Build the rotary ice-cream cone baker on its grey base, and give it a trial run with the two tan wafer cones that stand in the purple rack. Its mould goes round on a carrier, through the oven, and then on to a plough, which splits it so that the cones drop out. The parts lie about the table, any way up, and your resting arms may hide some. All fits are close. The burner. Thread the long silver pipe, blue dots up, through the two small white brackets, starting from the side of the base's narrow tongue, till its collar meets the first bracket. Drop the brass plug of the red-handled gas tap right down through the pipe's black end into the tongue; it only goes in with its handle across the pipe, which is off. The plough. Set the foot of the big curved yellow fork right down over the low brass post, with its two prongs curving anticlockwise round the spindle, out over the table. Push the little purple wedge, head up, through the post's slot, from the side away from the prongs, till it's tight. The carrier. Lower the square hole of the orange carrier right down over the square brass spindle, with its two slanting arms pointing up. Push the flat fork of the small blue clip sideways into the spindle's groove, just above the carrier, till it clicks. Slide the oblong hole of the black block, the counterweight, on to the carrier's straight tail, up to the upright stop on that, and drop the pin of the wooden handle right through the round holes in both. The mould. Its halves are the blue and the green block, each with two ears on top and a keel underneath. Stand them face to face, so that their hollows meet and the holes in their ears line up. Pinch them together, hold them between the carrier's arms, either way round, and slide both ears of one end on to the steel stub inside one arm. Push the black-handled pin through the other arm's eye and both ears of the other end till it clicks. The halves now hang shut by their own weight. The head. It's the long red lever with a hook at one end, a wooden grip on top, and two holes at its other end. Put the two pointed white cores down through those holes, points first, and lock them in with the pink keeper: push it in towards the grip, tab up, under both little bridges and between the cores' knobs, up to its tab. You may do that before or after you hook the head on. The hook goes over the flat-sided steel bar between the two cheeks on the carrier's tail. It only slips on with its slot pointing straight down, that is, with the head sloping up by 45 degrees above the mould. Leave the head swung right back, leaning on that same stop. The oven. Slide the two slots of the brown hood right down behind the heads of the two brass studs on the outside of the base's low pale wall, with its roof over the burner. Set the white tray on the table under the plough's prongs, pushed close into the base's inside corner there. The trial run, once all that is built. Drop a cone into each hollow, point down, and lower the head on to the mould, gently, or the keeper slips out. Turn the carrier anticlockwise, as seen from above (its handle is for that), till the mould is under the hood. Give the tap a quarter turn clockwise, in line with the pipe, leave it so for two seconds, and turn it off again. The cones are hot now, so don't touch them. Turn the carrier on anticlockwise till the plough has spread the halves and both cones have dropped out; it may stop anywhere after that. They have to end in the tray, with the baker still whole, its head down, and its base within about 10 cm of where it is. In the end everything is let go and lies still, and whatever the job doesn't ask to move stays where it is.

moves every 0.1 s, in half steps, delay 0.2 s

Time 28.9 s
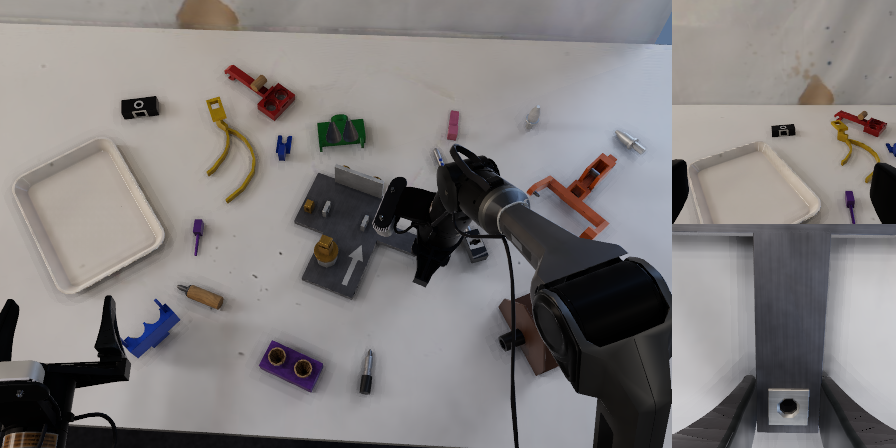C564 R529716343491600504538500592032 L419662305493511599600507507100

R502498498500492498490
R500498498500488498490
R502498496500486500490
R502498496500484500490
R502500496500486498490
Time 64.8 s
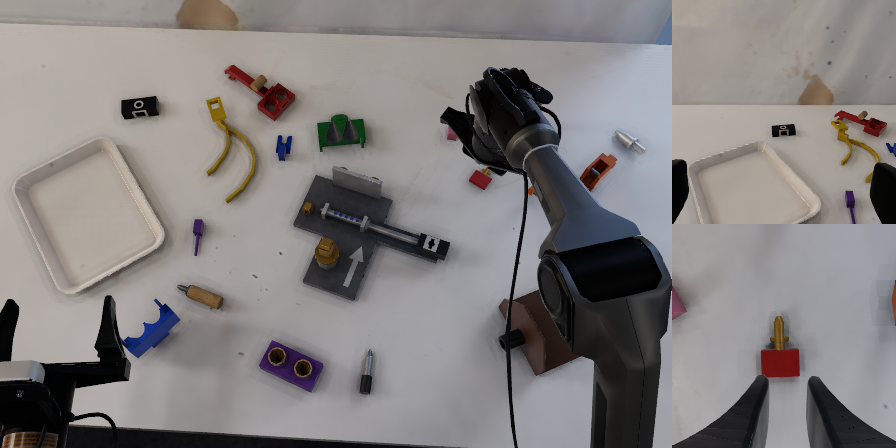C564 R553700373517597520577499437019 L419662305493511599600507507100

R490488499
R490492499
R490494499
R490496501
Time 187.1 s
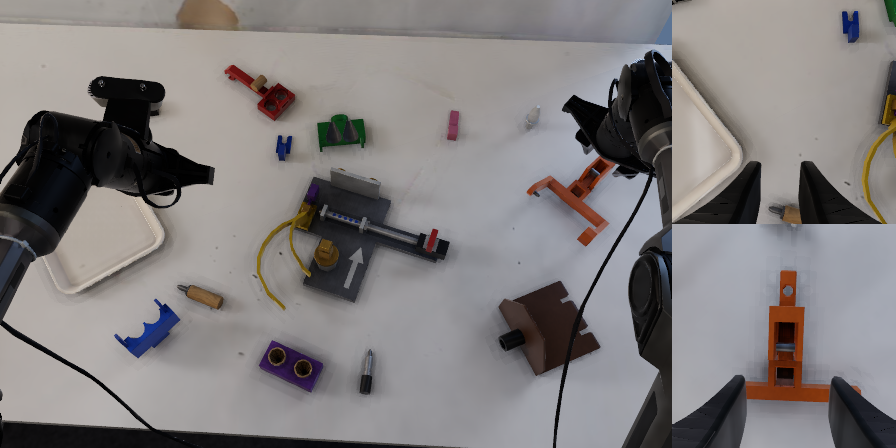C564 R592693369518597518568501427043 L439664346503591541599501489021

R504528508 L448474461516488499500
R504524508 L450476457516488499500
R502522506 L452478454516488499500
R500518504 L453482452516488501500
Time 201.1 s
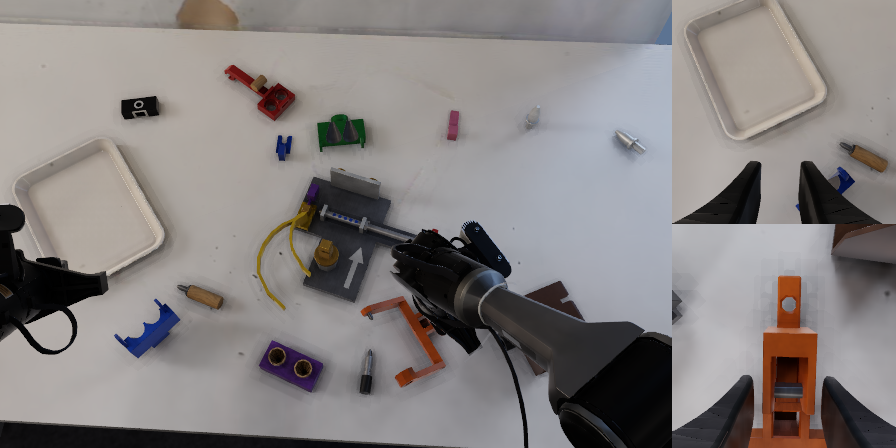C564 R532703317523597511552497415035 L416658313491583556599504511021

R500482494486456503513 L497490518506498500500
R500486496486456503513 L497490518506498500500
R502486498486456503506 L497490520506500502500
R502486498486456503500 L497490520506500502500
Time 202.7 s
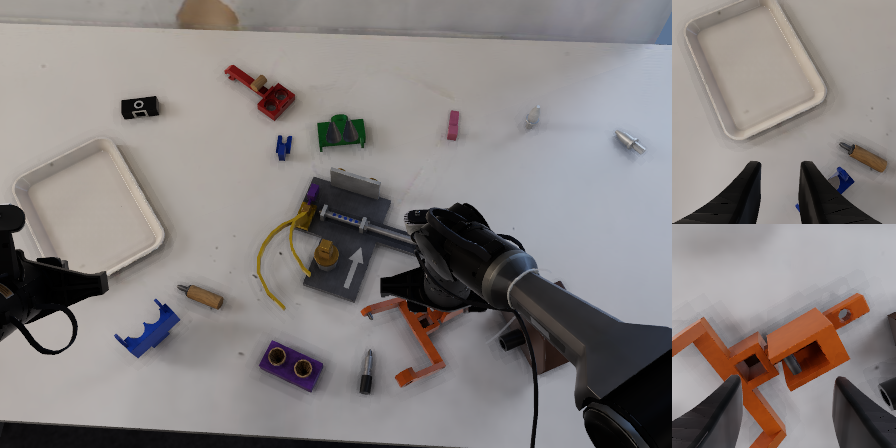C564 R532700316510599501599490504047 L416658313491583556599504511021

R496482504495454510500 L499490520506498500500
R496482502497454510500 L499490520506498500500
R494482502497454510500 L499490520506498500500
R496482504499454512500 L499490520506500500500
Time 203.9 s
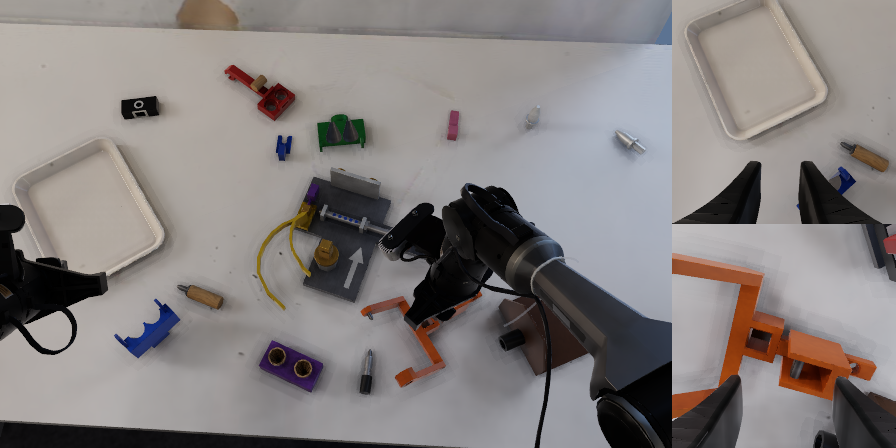C564 R531697317498600496566504575047 L416658313491583556599504511021

R494478506505454514500 L499490520506500500500
R494478506505454514500 L497490520506500502500
R494478508507454514500 L497490518506498502500
R494478508507454514500 L497490518506498500500
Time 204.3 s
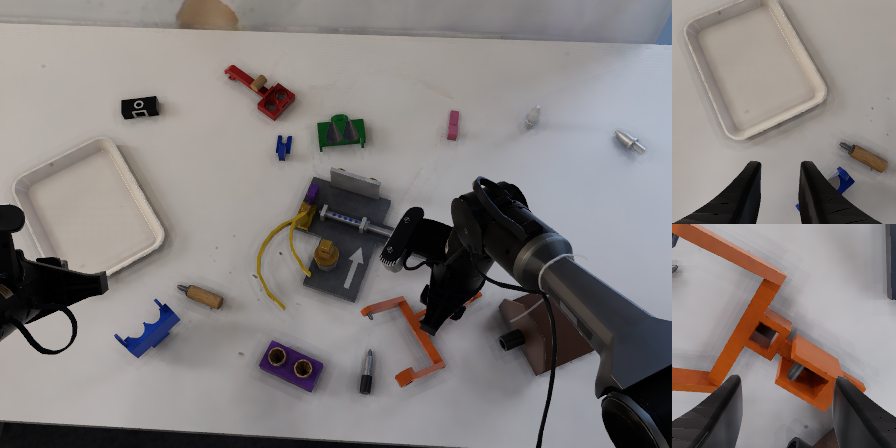C564 R531696318494600495544507589047 L416658313491583556599504511021

R494478508507454514500 L499490520506500500500
R494478508507454514500 L499490520506500500500
R494478506509454514500 L497490518506500500500
R494478506509454514500 L497490520506500500500
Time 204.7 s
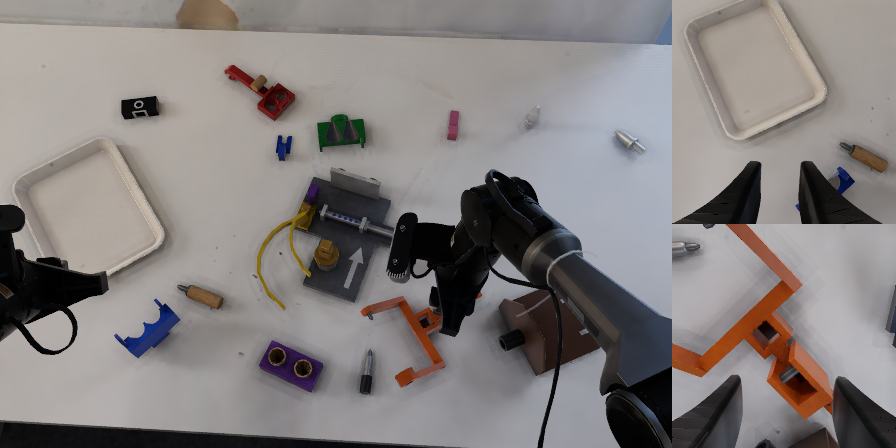C564 R531695318489599495519507598047 L416658313491583556599504511021

R494480504509454514500 L499490520506500500500
R496482504509454514500 L499490520506498500500
R498488500507454514500 L499490520506498500500
R498494496505454514500 L499490520506498500500
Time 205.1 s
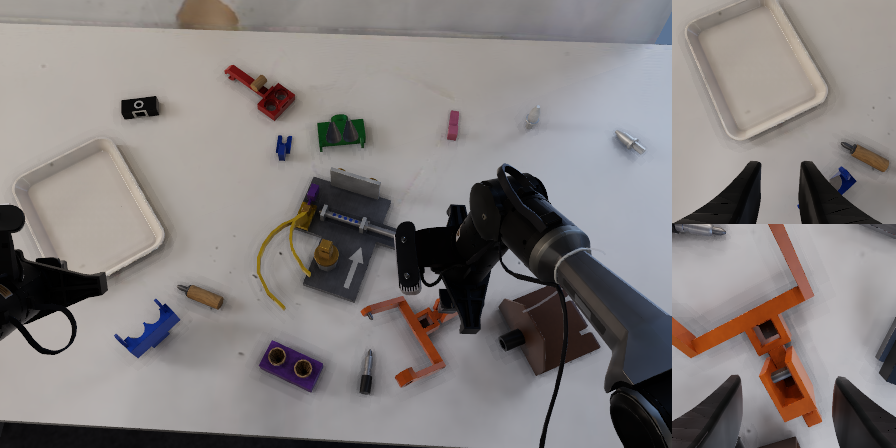C564 R531694319485599495492504600047 L416658313491583556599504510021

R499502490501454512500 L499490520506500500500
R501510484499454512500 L499490520506500500500
R501522480497458510500 L499490520506500500500
R501528480495462510500 L499490518506498500500
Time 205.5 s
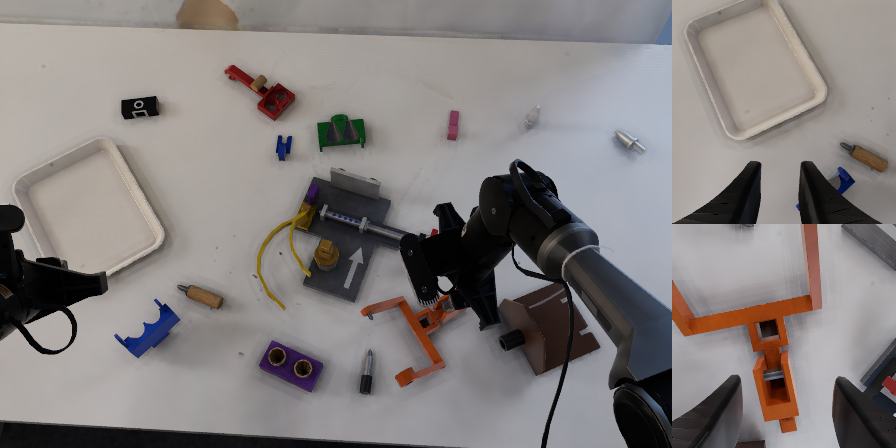C564 R531694319480598493466500594047 L416658313491583556599504511021

R497530484496478508500 L499490520506498500500
R495528490498490506500 L497490520506500500500
R494524496 L499490520506500500500
R492520498 L497490518506500502500
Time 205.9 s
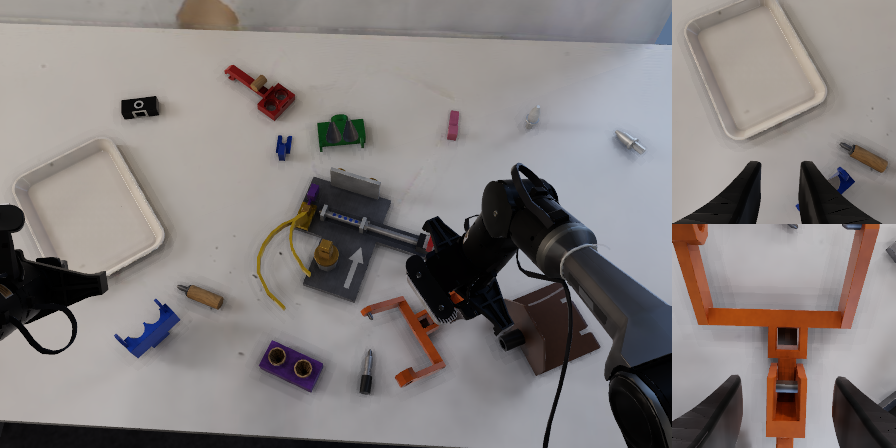C564 R531698316479597487450500587047 L416658313491583556599504511021

R492516498 L499490520506498500500
R492516496 L497490520506498500500
R492518496 L499490520506498500500
R492516496 L499490520506500500500
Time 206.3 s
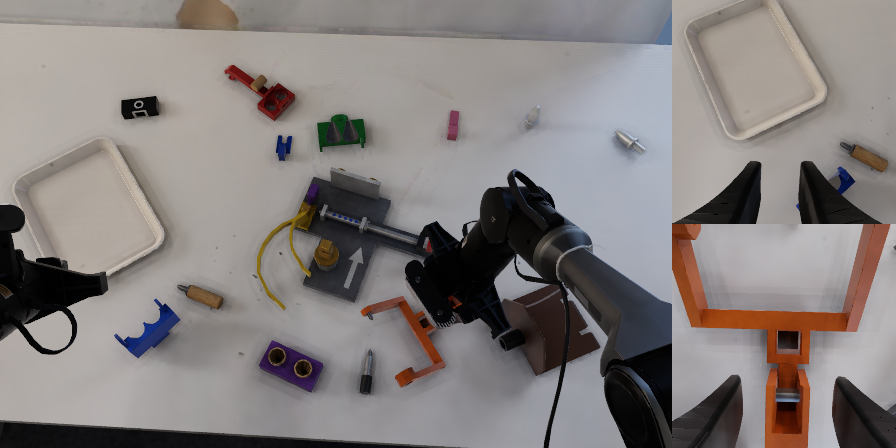C564 R531701316478597488451500587047 L416658313491583556599504511021

R492510496 L499490520506500500500
R492506496 L499490518506500502500
R494502496 L497490518506498502500
R494502498 L497490520506498500500
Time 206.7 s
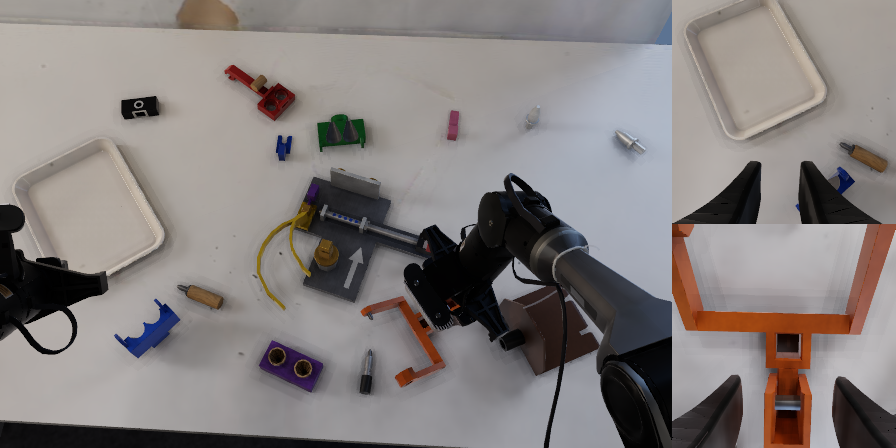C564 R531703316478597488451500587047 L416658313491583556599504511021

R494502496 L497490520506500500500
R494502498 L497490520506500500500
R494502498 L499490520506500502500
R494502498 L499490520506498500500
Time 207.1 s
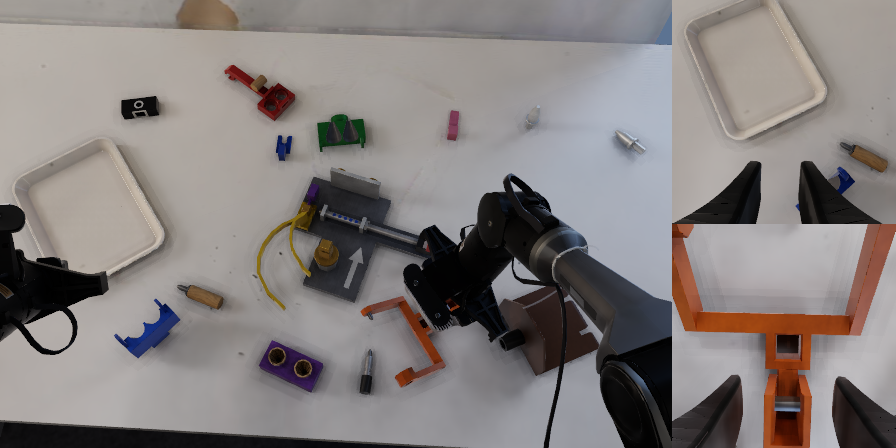C564 R531703316478597488451500587047 L416658313491583556599504510021

R494500498 L499490520506498500500
R494500498 L499490520506498500500
R496502498 L499490520506500500500
R496502498 L497490520506500500500
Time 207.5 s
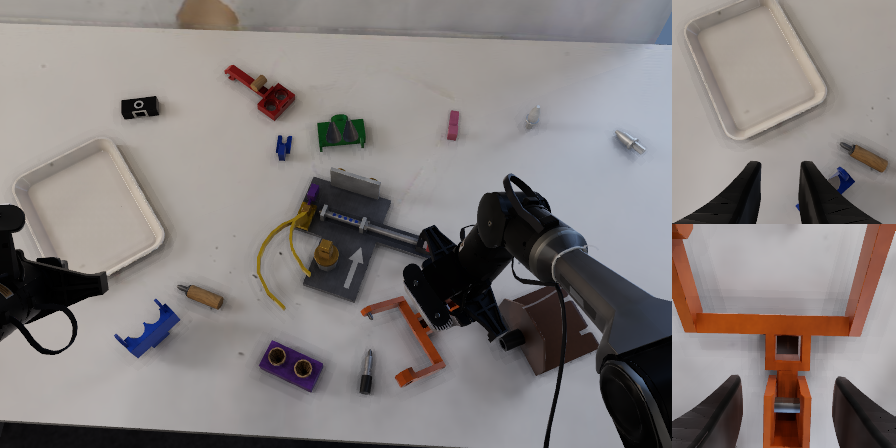C564 R530703316478597488451500587047 L416658313491583556599504511021

R496502498 L497490520506500500500
R498502498 L497490518506500500500
R498500498 L499490520506498500500
R498502496 L501490520506498500500
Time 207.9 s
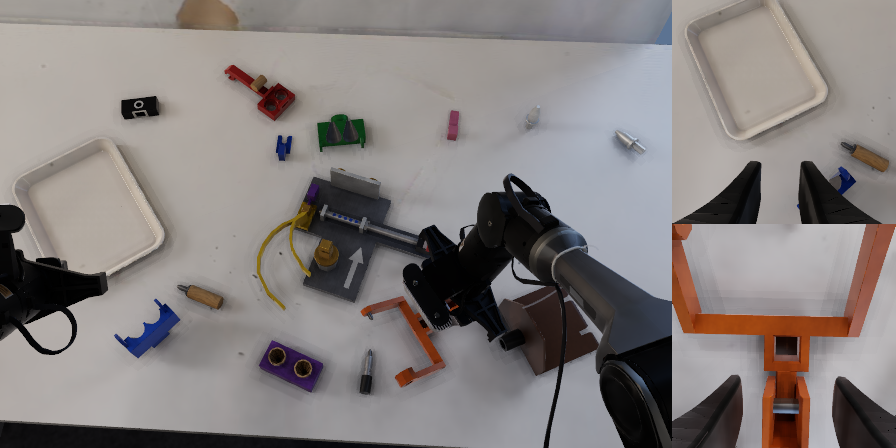C564 R530703316478597488451500587047 L416658313491583556599504510021

R498502496 L499490520506498500500
R498500498 L499490520506500500500
L497490518506500500500
L497490518506500502500
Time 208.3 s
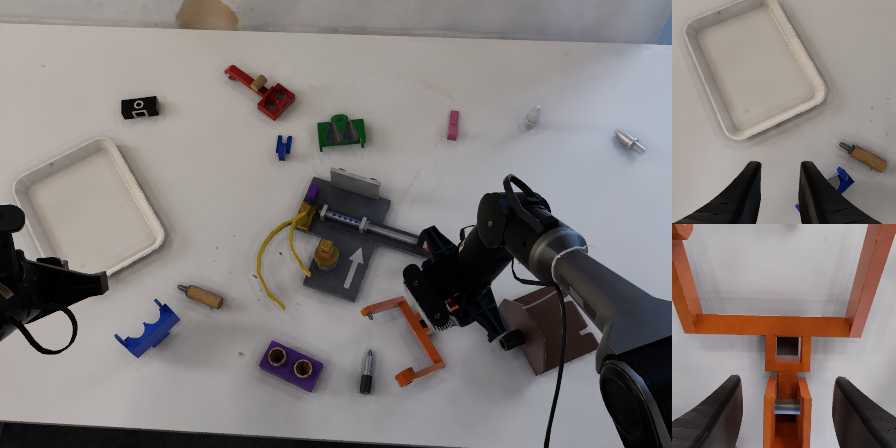C564 R530703316478597488451500587047 L416658313491583556599504511021

R492516496 L499490520506500500500
R488534493500502500500 L499490520506498500500
R486546493 L497490518506498500500
R488550493 L497490520506498500500
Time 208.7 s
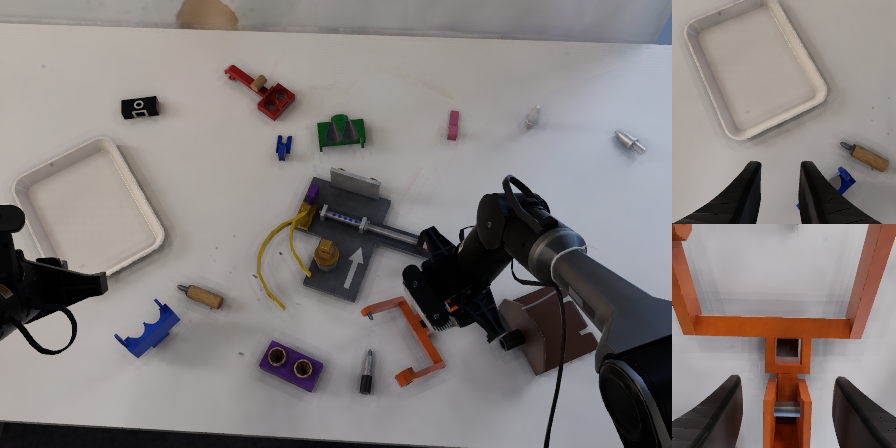C564 R530705315478597487451500587047 L416658313491583556599504510021

R490540495 L499490520506500500500
R492530496 L497490518506500500500
R492520498 L497490518506498500500
R494514498 L499490520506498500500
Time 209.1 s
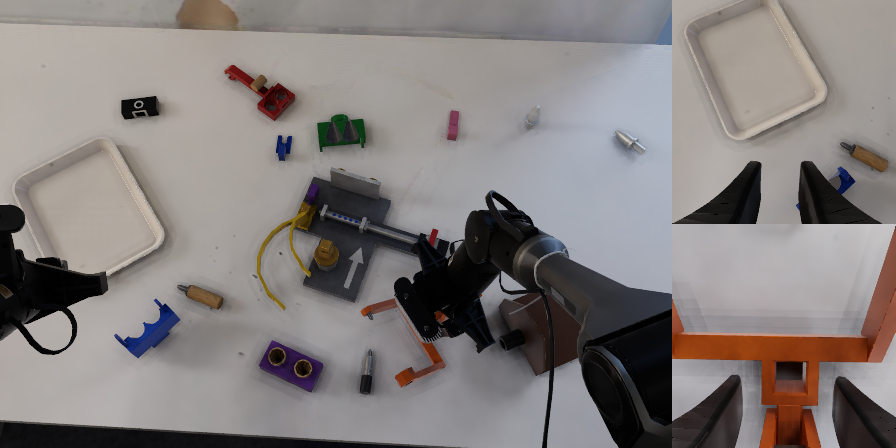C564 R528712314478597488452500588047 L416658313491583556599504510021

R496508496500500500460 L499492520506498500500
R498506496500500500460 L499490520506498500500
R498504498500500500468 L499490520506500500500
R498502498500500500471 L499490520506500500500
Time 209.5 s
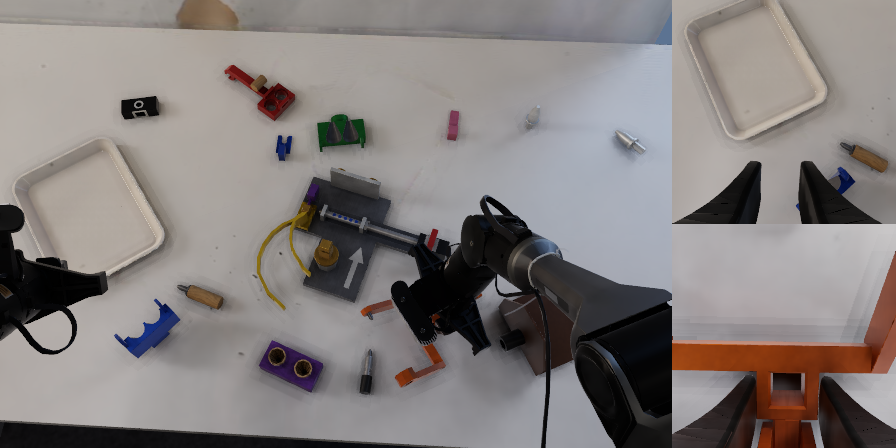C564 R528714314478597488452500588030 L416658313491583556599504511021

R498502498500500500471 L499490520506500502500
R500504498500500500471 L497490518506500502500
R500480498 L497490520506500502500
R500456498 L497490520506500500500
R500446496 L497490518506498500500
R498442500 L497490518506498502500
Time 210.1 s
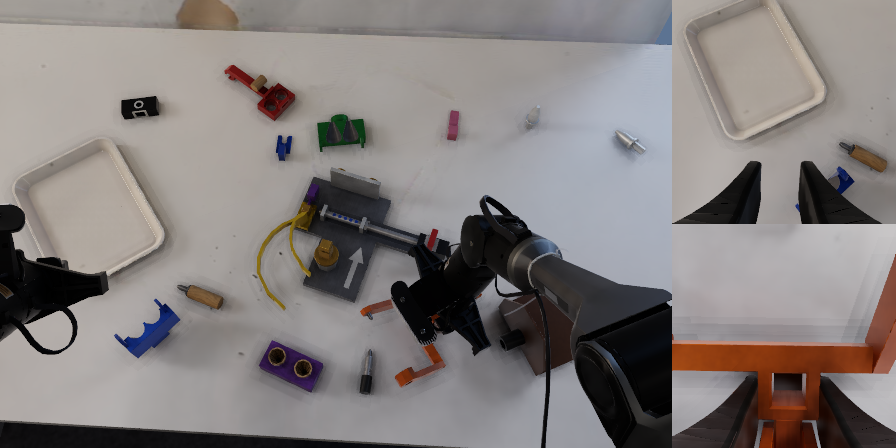C564 R528713314478597487452501588030 L416658313491583556599504511021

R498460502 L499490520506498500500
R498474502 L499490520506498500500
R498482502 L499490520506500500500
R498484504 L499490520506500500500
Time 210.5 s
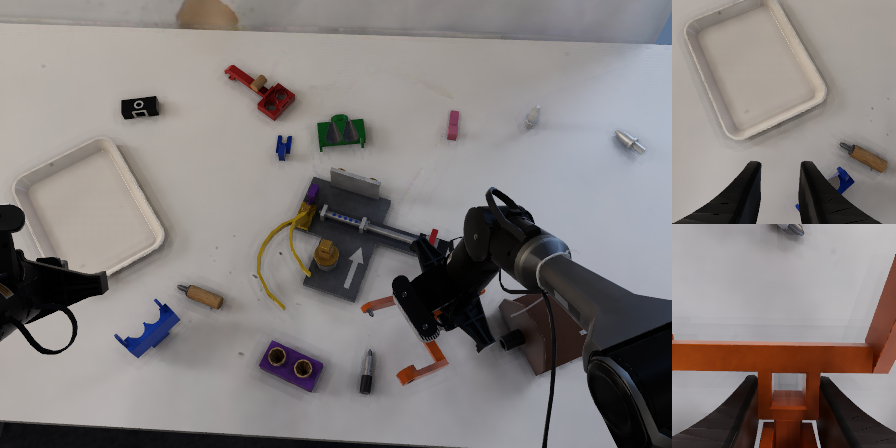C564 R528708314479597487452501587030 L416658313491583556599504511021

R498484504 L497490518506500502500
R498484504 L497490518506500502500
R498484504 L497490518506500500500
R498484504 L497490520506500500500
R498486502 L497490520506500502500
R498492502 L499490520506498500500
